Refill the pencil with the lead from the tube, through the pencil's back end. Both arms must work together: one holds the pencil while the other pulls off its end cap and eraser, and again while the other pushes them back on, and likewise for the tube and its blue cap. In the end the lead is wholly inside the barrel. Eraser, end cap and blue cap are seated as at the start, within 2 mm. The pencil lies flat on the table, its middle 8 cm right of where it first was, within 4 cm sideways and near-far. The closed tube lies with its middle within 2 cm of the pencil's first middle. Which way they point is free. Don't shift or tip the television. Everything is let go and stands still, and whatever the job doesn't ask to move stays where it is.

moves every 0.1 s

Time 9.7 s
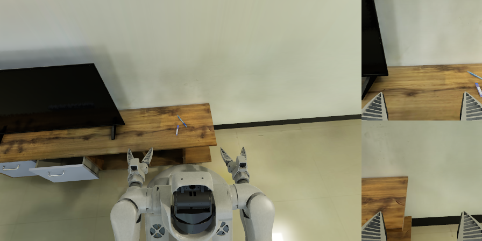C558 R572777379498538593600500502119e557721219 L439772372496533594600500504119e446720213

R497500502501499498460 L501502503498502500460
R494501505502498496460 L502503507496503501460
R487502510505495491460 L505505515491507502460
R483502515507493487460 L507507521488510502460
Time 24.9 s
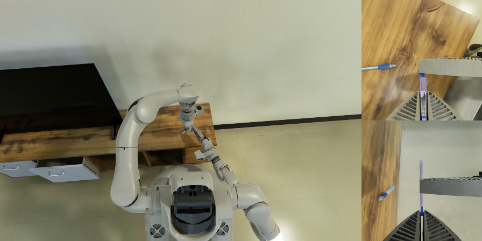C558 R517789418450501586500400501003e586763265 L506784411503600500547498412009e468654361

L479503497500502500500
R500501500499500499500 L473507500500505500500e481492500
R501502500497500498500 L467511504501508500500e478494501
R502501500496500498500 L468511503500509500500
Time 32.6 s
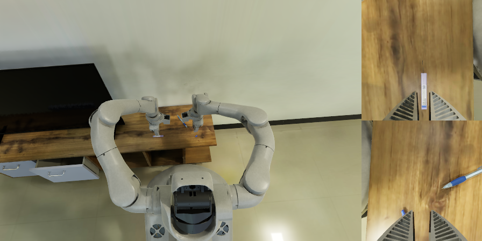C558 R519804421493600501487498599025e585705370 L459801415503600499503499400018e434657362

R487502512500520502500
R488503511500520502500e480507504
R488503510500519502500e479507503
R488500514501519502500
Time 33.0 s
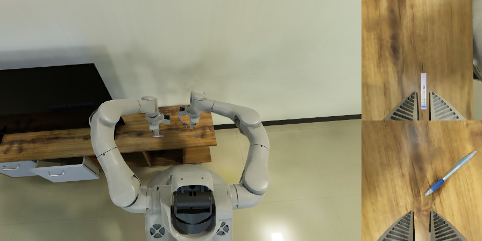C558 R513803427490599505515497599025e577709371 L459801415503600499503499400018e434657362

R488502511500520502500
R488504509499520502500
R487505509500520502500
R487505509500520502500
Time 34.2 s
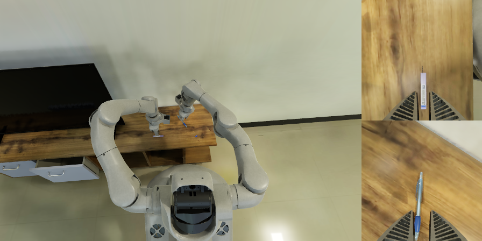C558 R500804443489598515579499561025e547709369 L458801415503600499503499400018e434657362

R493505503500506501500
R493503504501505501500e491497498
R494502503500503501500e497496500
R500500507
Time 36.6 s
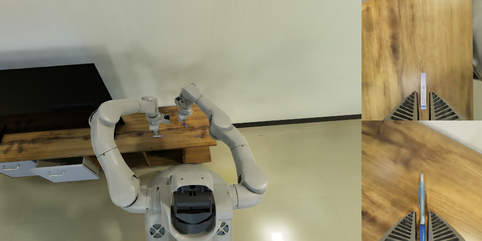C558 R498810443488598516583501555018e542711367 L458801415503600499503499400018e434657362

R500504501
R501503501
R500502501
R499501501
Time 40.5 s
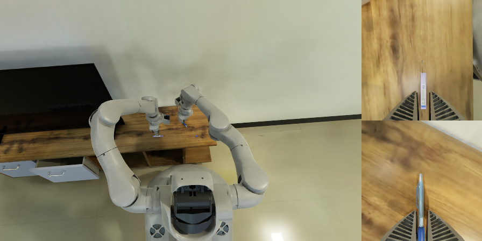C558 R498812444489598517583500555014e542711367 L458801415503600499503499400018e434657362

R498499499500500500494e501499500
Re505500502
hold
R500500500
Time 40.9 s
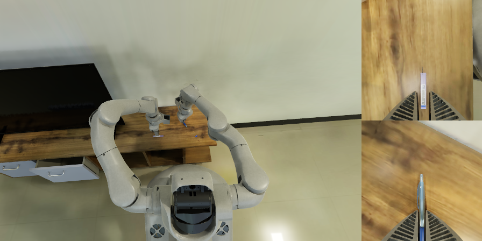C558 R498811444488598517583500555008e542711367 L458801415503600499503499400018e434657362

hold
hold
R502500501
R502500501
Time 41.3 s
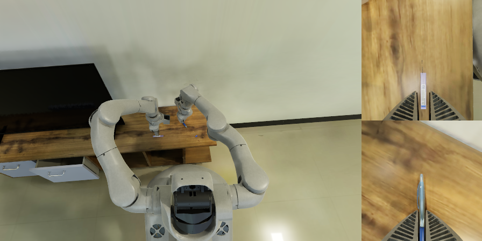C558 R497811443488598516583501555008e541711367 L458801415503600499503499400018e434657362

R502500501501500499495
R502500501501500499495
R499500499500500501495
R500500499499500500495
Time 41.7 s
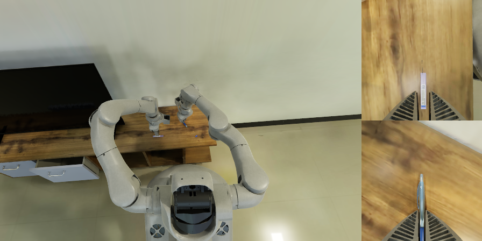C558 R498811444488598517583501555007e543711367 L458801415503600499503499400018e434657362

R500500500500500500495e495500498
R503494499501499499505
R506489497502498498500
R519486491506494495500
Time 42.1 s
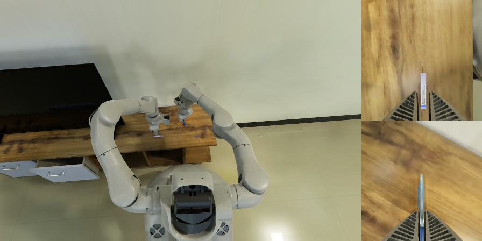C558 R498808443490598519582498557007e550711369 L458801415503600499503499400018e434657362

R527485486509490493500
R536486482511487492500e579501502
R538487481512487491500e573493497
R524485495509493495500
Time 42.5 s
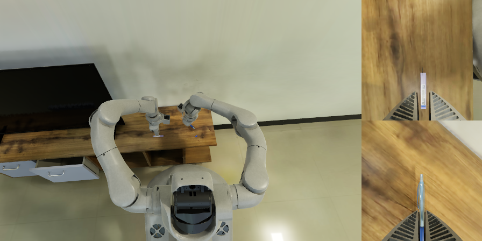C558 R509805435495595530570482569007e576712370 L458801415503600499503498400018e434657362

R520485494509492496500
R527485488512489493500
R527488486514487492500e543484491
R521492488514487492500e536481491
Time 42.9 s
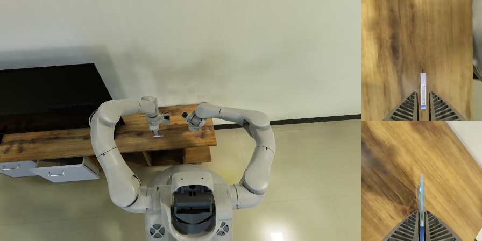C558 R519804429498590544556465575007e590710368 L458801415503600499503498400018e434657362

R509486495515486494500
R505490494515486494500
R505496489514486495500
R504500486513486495500e519499490
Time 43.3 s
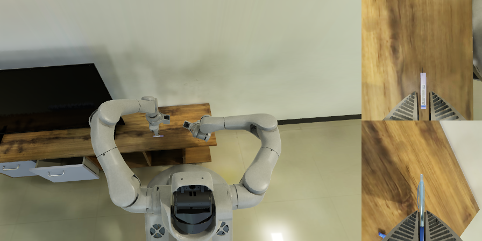C558 R522803426494580560536445576007e598709364 L458801415503600499503498400018e434657362

R505500486512487494500e516498491
R501490493514486495500
R502494490514486495500 L507500500
R504498486513487494500 L514499500
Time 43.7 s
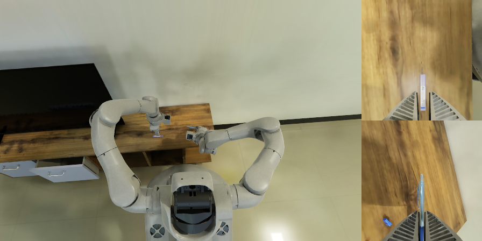C558 R523803423486567573515429569007e604711360 L460801415503600498504498400018e435657362

R504498486512488495500 L525499502
R506502484510490495500 L532500503
R504501488507492497500 L528501502
R503499491504495498500e510503490 L528501501
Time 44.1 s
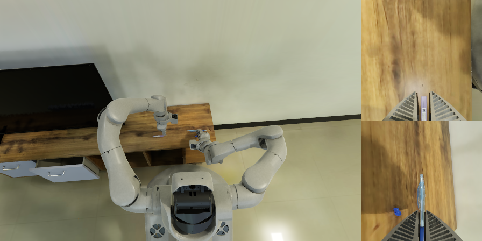C558 R525805419479559578501420561007e610718353 L472800416503600498504498400018e442659364

R501494495504497500500 L533500502
R500494496504497500500 L532500502e517509505
R499495496503498500500 L532500502e516511505
R498493499e505508491 L532502500
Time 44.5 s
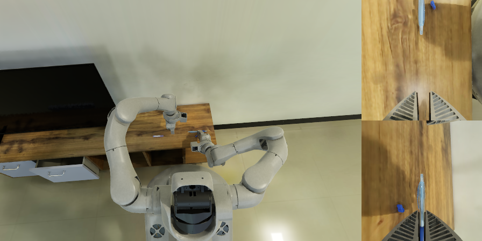C558 R526805418477557579497418558007e612718351 L486799418504600499504499400018e449661366

R498492500e505510490 L531502500
R501496497 L528501499
R499494498 L524500499
R498492500 L520500499
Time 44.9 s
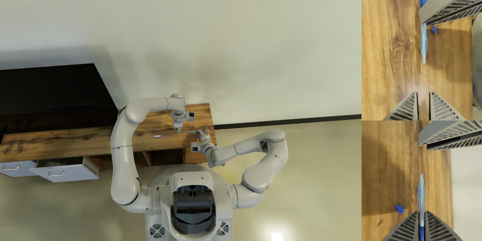C558 R525805417477556579497418557007e613721349 L496799419503600499504499400018e457664366

R499495501 L516501499
R500496501e503509491 L513501499
R500498500e503510490 L511500498
R503505495 L509500498
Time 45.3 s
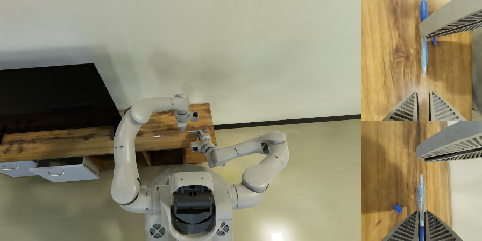C558 R526804417477556580498418557007e613722347 L501799419503600499503499400018e461665366

L507500499
R499498501 L507500499
R499498501 L507500499
Re502508493 L507500499e501505501
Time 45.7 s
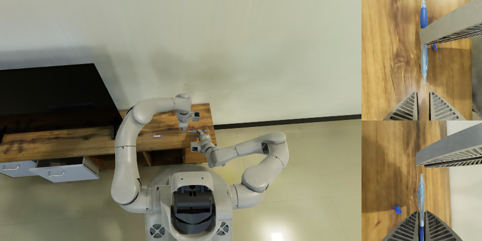C558 R525803418477555580498418557007e613723347 L503799419503600499503499400018e463666366

Re502508492 L506500499e500505501
R503504497 L501502499
hold
R499498502
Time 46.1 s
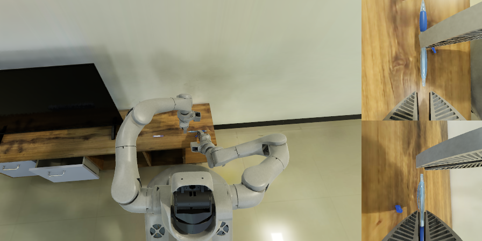C558 R525804417477556580498418557007e614724346 L504799419503600499504498400018e463667367

R499499502
R500500500
hold
hold
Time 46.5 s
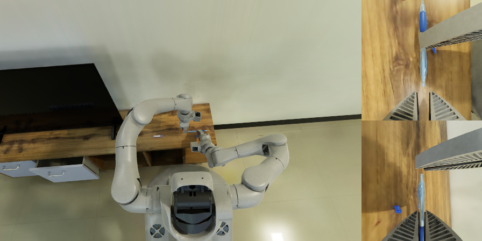C558 R525804417477556580498418557007e614725345 L504799419503600499504499400018e463667367

hold
hold
L503501500
L506501500
L505501499
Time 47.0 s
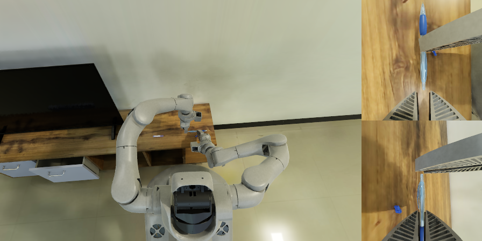C558 R525804417477556580498418557007e614725345 L506799419503600499504499400018e464668367

L504501499
L505501500
L506500500
L506500499
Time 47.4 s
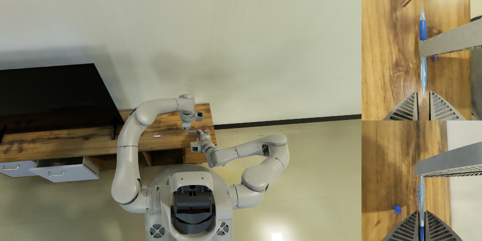C558 R525804417477556580498418557007e614725345 L508800419503600499504499400018e466668367

L503500500
L501500500500500500495
L500500500500500500495
L500500500500500500494
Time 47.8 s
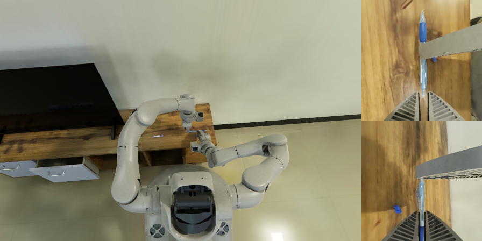C558 R525804417477556580498418557007e614725345 L508800419503600499504499400011e466668366

L500500500500500500495
hold
hold
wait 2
L500500500500500500495
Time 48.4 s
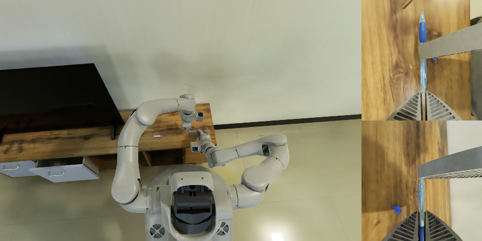C558 R525804418477556580498418557007e614725345 L508800419503600499504499400005e466668366

L500500500500500500495
hold
hold
hold
L500500500500500500507
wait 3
L498500500
L496500500
L495500500
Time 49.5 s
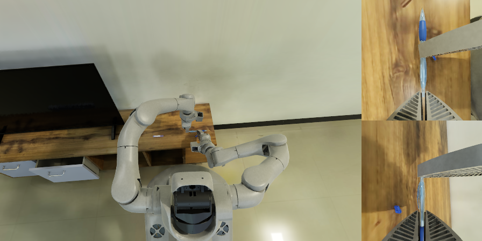C558 R525804417477556580498418557007e614725345 L507800419503600498504498400005e466668367

L496500500
hold
hold
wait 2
L500501500
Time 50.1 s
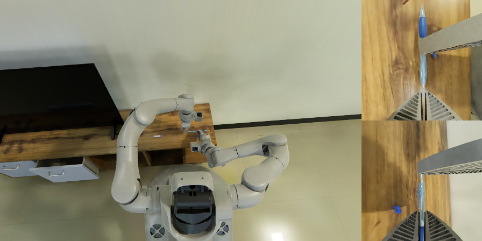C558 R525804417477556580498418557007e614725345 L506800419503600499504498400005e465668367

L499501500
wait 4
L500499500
hold
L499499500
L498499500
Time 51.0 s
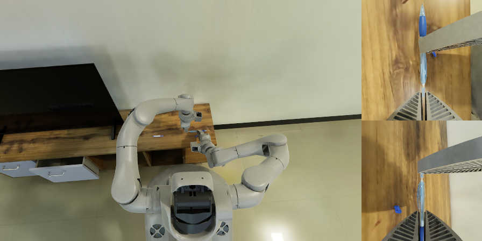C558 R525804417477556580498418557007e614725345 L506800419503600499504499400005e464668367

hold
hold
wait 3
L497500499
L494500499
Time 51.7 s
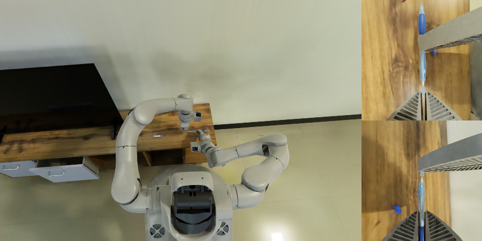C558 R525804417477556580498418557007e614725345 L505799418503600499503498400005e463667367

L492502499
L491505499
L492510496
L495512494
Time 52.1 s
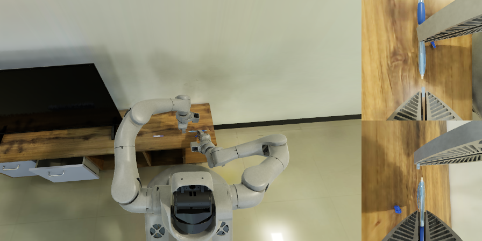C558 R525804417477556580498418557007e614725345 L502802418503600499503499400005e460667367

L496513493
L496511494
L497509495
L497507496
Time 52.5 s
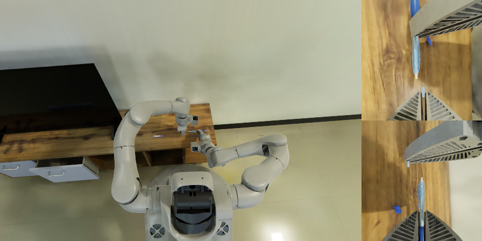C558 R525804417477556580498418557007e614725345 L501805416503600499503499400005e459669368

L498506497
L499505497
L499506497
L498507497
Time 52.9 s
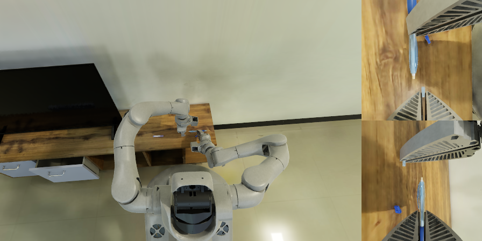C558 R525804417477556580498418557007e614725345 L500807415503600499503499400005e459670368

L498506497
L499503498
L500502499
hold
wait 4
